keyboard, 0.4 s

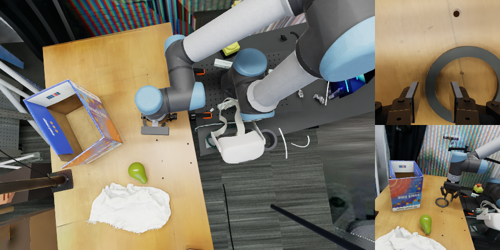R -104 846 168, 1 100 0, -100 1 3, 29. Camera 899, 0 98 17, 100 0 0

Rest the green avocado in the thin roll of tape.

> a36 r54 s69 q14 z50
